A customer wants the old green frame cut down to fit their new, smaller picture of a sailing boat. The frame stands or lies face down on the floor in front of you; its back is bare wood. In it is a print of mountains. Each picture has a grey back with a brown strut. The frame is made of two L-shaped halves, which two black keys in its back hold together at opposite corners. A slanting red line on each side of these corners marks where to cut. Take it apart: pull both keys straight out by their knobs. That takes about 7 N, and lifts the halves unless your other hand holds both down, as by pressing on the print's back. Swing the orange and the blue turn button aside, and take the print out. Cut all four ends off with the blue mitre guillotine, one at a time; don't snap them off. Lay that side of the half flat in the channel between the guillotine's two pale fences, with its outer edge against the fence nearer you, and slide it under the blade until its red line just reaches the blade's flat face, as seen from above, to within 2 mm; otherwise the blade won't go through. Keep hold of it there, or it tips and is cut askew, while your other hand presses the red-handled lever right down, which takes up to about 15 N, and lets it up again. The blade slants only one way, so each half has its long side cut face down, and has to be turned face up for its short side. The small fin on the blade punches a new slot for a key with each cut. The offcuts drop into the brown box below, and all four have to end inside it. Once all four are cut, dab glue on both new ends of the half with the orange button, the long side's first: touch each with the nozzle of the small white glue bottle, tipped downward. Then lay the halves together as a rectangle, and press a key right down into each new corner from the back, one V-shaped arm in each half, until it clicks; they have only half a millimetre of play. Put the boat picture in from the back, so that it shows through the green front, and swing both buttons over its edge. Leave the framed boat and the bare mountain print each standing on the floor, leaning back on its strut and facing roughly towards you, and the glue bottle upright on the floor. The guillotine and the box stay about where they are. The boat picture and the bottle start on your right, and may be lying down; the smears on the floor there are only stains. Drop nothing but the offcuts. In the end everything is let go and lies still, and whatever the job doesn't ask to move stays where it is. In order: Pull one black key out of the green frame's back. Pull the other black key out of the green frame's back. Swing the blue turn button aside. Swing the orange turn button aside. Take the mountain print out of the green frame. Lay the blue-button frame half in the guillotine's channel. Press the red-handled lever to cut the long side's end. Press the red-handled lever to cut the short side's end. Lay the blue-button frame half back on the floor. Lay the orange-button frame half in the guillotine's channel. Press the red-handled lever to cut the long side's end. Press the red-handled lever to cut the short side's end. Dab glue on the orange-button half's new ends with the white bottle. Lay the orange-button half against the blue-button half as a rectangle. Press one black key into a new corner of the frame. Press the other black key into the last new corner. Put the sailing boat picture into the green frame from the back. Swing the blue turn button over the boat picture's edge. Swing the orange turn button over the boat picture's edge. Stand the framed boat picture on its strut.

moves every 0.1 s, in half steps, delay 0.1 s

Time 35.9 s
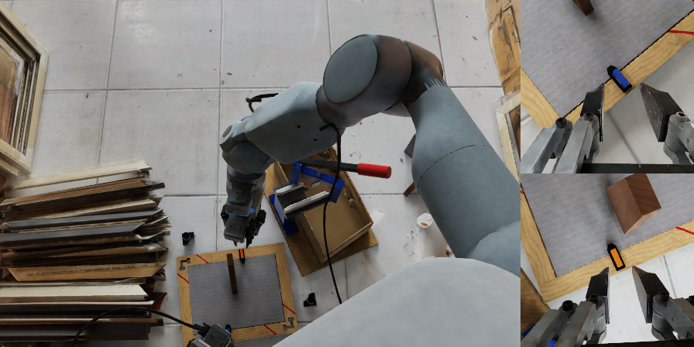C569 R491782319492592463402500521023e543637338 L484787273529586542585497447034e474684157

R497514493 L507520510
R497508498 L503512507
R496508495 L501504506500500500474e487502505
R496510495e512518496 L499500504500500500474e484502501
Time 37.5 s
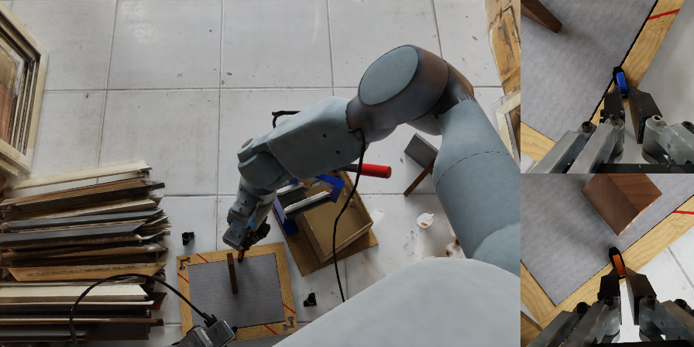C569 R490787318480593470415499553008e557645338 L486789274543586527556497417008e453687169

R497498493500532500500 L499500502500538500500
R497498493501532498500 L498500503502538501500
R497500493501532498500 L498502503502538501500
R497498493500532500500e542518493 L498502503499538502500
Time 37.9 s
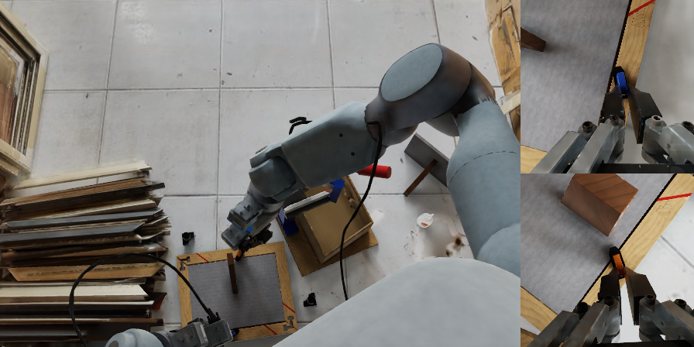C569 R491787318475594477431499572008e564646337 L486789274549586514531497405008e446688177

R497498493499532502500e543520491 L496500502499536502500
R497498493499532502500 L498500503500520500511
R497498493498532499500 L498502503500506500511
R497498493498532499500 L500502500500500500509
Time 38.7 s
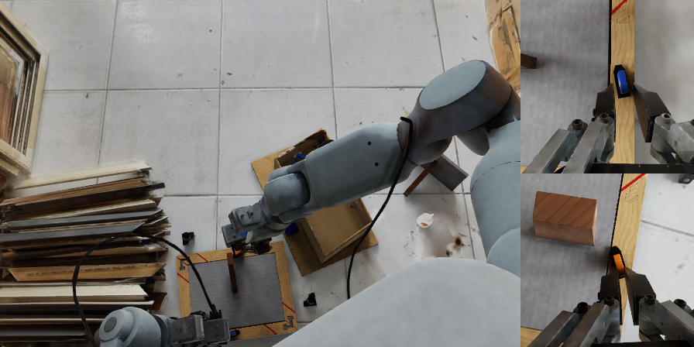C569 R491787318468594491471499596008e577653334 L486789274550586506516497401018e442689183

R496498495500532500500
R497498493500518500511
R497498493499504502511
R498500496499500502508
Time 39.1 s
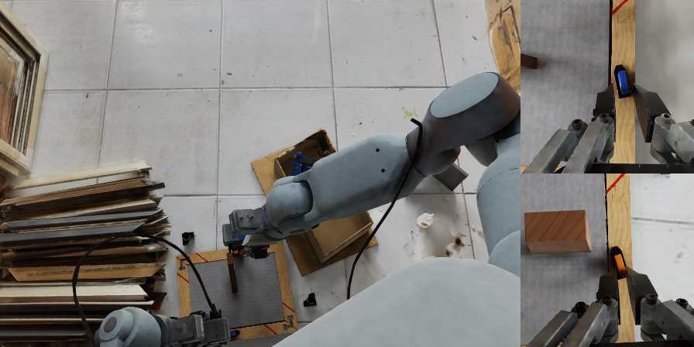C569 R490787317467594496485499599016e580655331 L486789274550586506516497401018e442689183

hold
hold
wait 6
R510474503 L485476497
R519446504 L472452495
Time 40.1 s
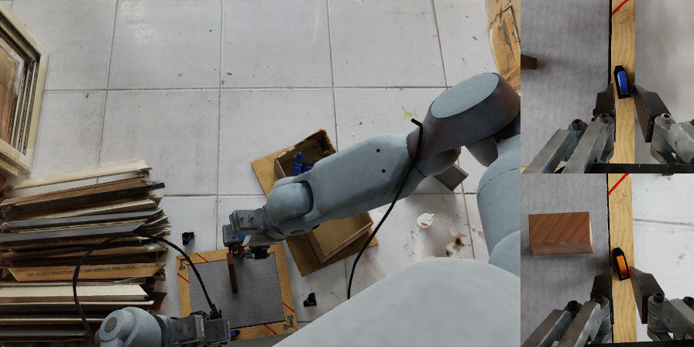C569 R491786317467594496485499599018e582655331 L486789273551586506516497401018e441688183

R518432498500516500523 L461448499497490490540
R510430485497530500523 L463454501493480478540
R509436470496534502516e542484496 L461470497490476476532
R511440471497534500500e534484497 L462478495488474475513e476484493
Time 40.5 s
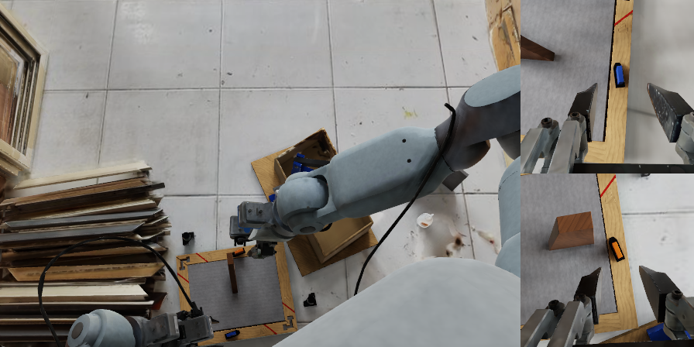C569 R495773316467594501504500600040e592650331 L480778273561579508526490404056e437686180

R510444475497532500500 L469480495487474474500e475484494
R507448480498534503500 L462484498487474476500
R507458480498536503500 L468480500490474476500
R504464481496534502500e507498497 L471482496488474475500
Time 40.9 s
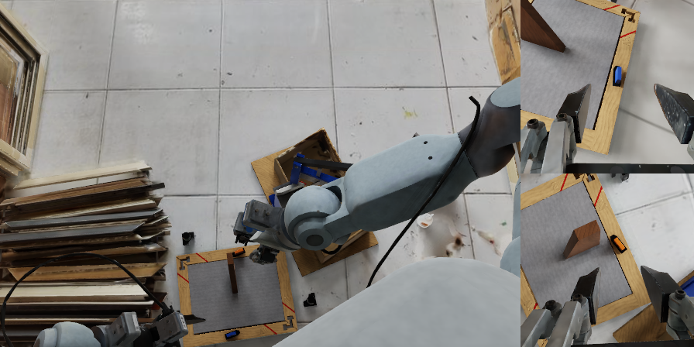C569 R498763313468594509530501596040e598649329 L476772273573566515540476412060e434683178

R499472484496534502500e496498502 L472484495487474474500e482488495
R500476490499534502500 L472484498488474475500e476484495
R496484485499534502500 L469488495487476476500
R490488483498534503500 L475484497488476475500
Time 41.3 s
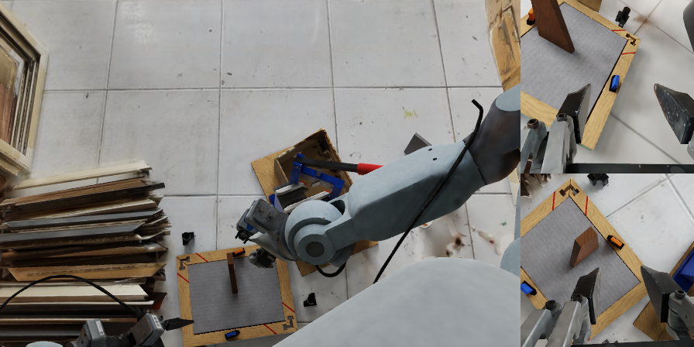C569 R498759312471594517554502584040e598652328 L472768273582552525549460422060e432682176

R487494484499534504500 L475484497488474475500
R488496486500534503500 L476484495487474474500e487488491
R486500482499534502500 L475484497487474474500e481486492
R482500485499536502500 L473490493487476476500
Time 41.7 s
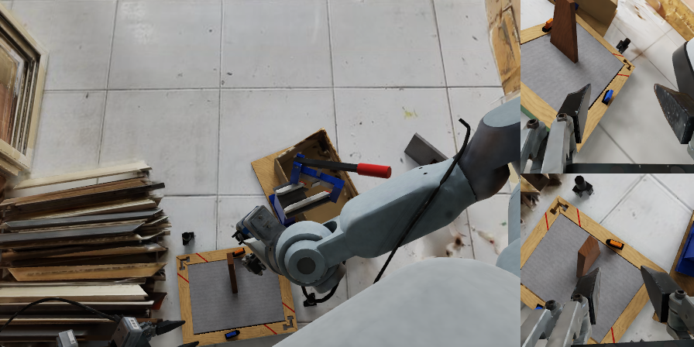C569 R496758310474593524573503568040e595659324 L467763273585538537553444436060e432681174

R481504482499536502500 L478484497488476475500
R479504481502536501500 L479484495488474472500
R479502478503534500500 L475482497490474473500e495490487
R477500474503534500500 L476484495490474473500e492486484
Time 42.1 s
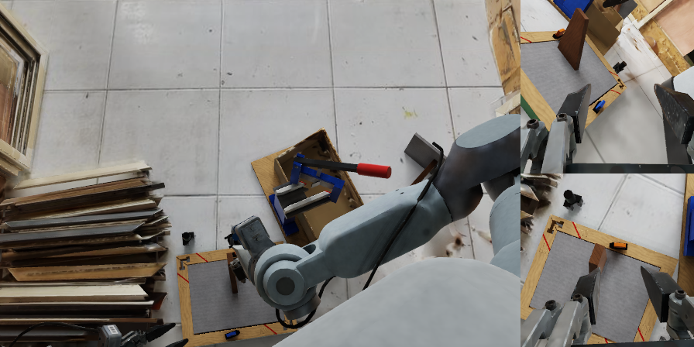C569 R492759306481593532589502546040e587668320 L464757274583523551550430450060e433680172

R479498478503532500500e455548466 L480490491488480479500
R482498480503526500500 L486492492489482480500
R487500484503520500500 L484490498493484485500
R491500489503512500500 L490494497497490490500e492492494
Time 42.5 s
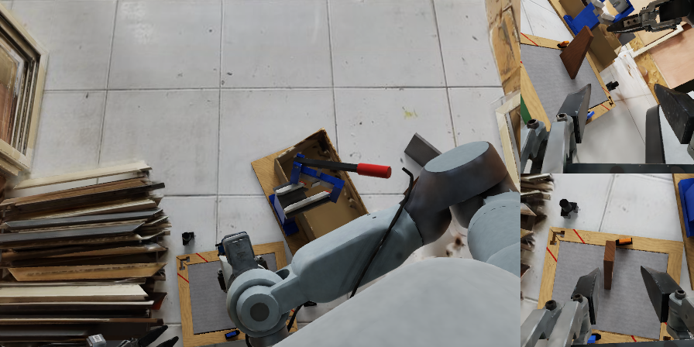C569 R488758303488592537596501528040e579676315 L460755273579516560545420462060e432678169

R493502493501512498500 L491494499497492490500e487488494
R492506494501514498500e447486523 L488494496494492488500
R489506492503516500500e407448566 L486492500494488488500
R489504502507514497500 L487492498494488488500
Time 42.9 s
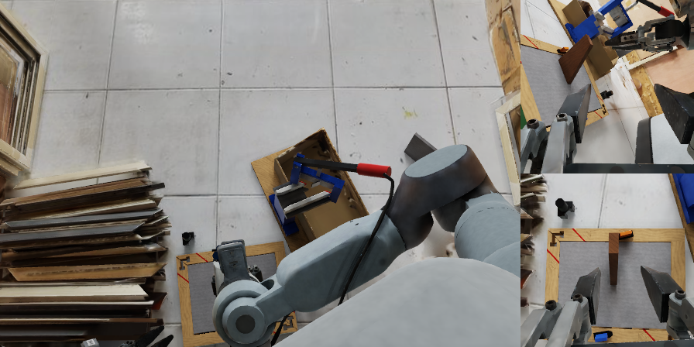C569 R487760300493592538599501516040e571675316 L459753273575511565541415467060e432677168

R491500509507506497500 L492494497496492492500
R498500506 L497496500
Le490494500
Le489494502
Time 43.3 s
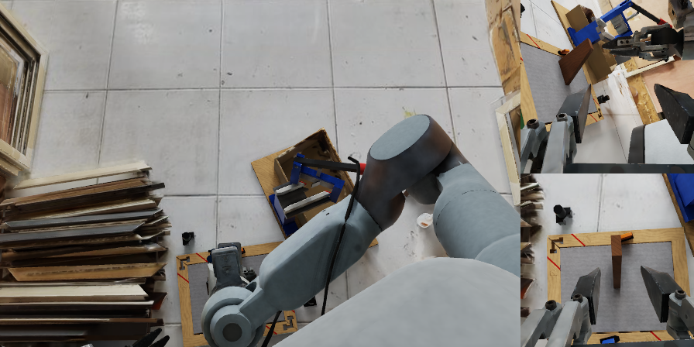C569 R486760301495591541599499513040e561669323 L458752272573509568539413470060e433677166

hold
L497498505
L495498504
L496500502
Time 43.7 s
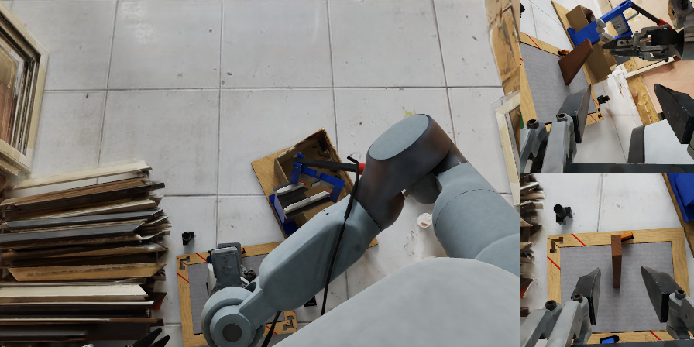C569 R486760301495591541599499513040e560669323 L458752273573510567539413470060e432676166

hold
hold
R498516506500500500490
R498532513500500500490
R501538516500502500493
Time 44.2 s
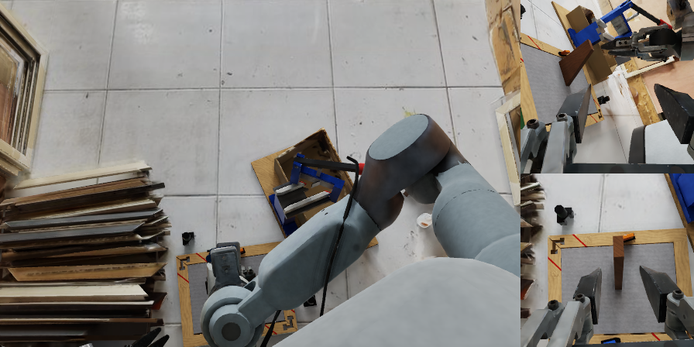C569 R485762302495591541599500514032e560669322 L458752273573510568539413470060e432676166

R502534511
R502528511
R501516506
R499512504
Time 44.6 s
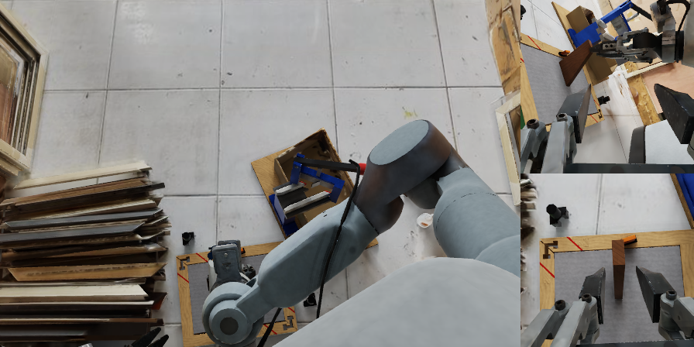C569 R485767304495591541599499513031e561671321 L458752273573510568539413470060e432676166

R498514503
R499516504
R499514504
R498514503e508512489
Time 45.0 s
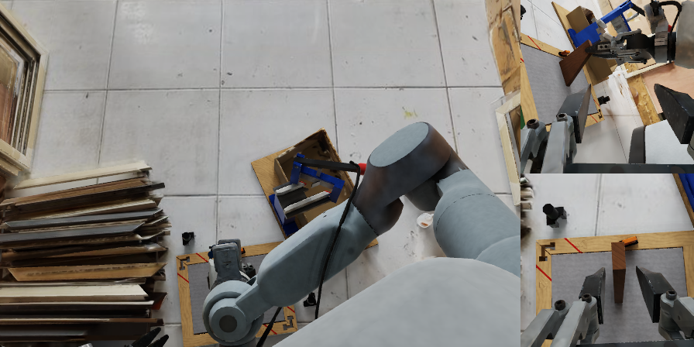C569 R485770305495591541599499513031e561671320 L458752273573510567539413470060e432676166

R498512503e508512489
R500508500500500500470
R499502502500500500470
R500502500500500500481
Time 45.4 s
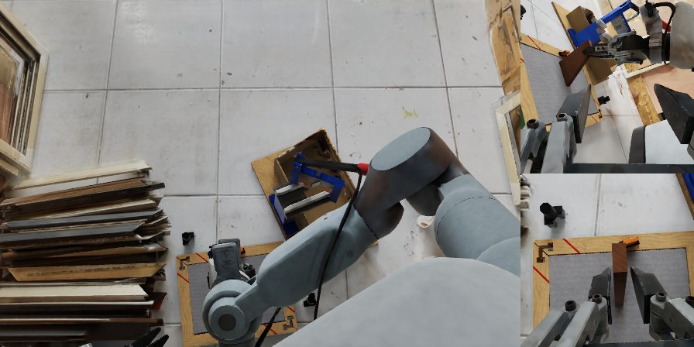C569 R485771306495591541599499513012e562673319 L458752273573510567539413470060e432676166

R500502500500500500490
R500502500500500500489
R500502500500500500489
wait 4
R500492500 L491490499495490489500
R500480500 L483480500492478477500
R498460499 L481478496490474473500
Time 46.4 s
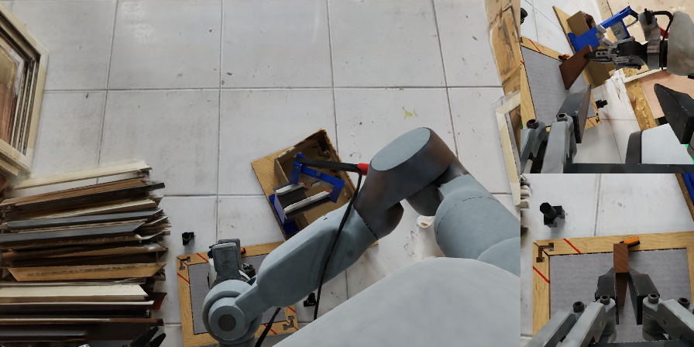C569 R485770305496591541599499513012e563672320 L455750273568506573534409475060e433676164

R498446503 L483478496490474473500
R512440504489502502490 L483480496490478476500
R530438502479502502490 L488482496492482480500e508486474
R537436507479504502490 L488484499493484483500e503486478
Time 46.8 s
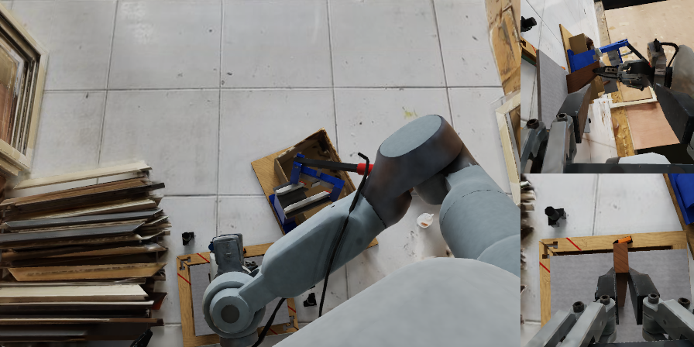C569 R489760305497594534599499512012e568667324 L451746273556500583521403486060e438675158

R540442502480502503490 L489484495491482479500
R548448502483500503490 L486480495491478474500
R534468504492500501490e538452527 L492486497494486484500
R532470500492498504490e535450527 L491484499493486483500
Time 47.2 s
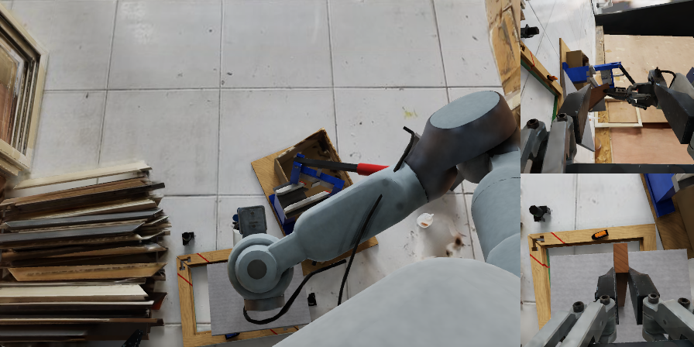C569 R498751305497597523599501511012e582659328 L449743273545498589508401493060e440672153

R549468503490496503490 L480476501490478476500e509476467
R568468504492498501490 L493484495494486484500e496478478
R563470501493496503490 L509496494
R563472501493496503490 L506498499
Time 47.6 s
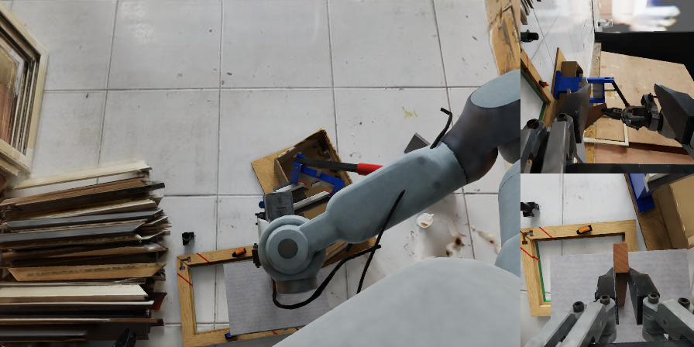C569 R510746306495598517599503513012e594650330 L446740273536497593498400498060e441669149

R565476502495498504490
R566480500496498502490
R570486498496496502490e575446480 Le479490502
R570490498 Le476488503
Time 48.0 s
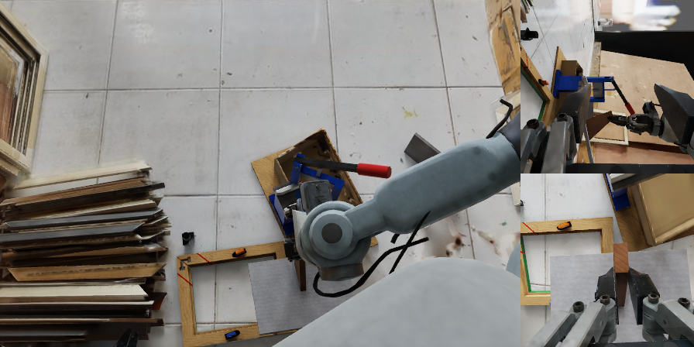C569 R523743306492599513599506515012e610640326 L446740273535497593498400498060e440669149

R573492500499498502490
R569496500
R573500498496498502490
R574504496
